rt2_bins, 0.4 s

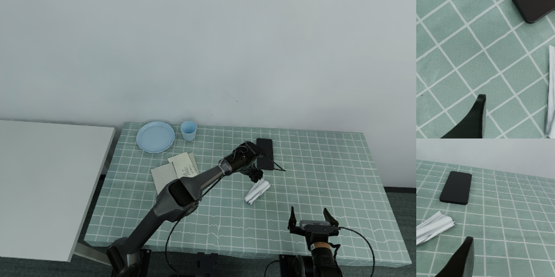R 168 -313 160, 95 -10 -31, -5 -99 16, 100. L 348 -120 81, 20 -19 -96, -61 -79 3, 80. Camera -86 45 964, 56 0 -83, 4 -100 3

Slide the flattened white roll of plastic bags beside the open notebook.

0 128 128 128 128 128 128 0 112 109 120 129 129 121 51
